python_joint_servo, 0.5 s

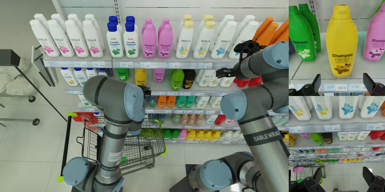R joints -72 -53 -112 -77 81 17, 376 -369 422, 49 -1 -87, -3 -100 0, 88. L joints -111 -128 -131 50 109 -10, 550 49 83, 89 1 -46, 1 -100 -1, 87. Camera -124 -7 1001, 55 2 -83, 3 -100 -1
right.servo_j([-1.259, -0.928, -1.959, -1.336, 1.412, 0.291])
right.gripper.move(0.088)
left.servo_j([-1.931, -2.237, -2.291, 0.880, 1.901, -0.169])
left.gripper.move(0.087)

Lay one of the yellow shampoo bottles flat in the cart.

left.servo_j([-1.933, -2.228, -2.287, 0.878, 1.901, -0.171])
left.gripper.move(0.088)
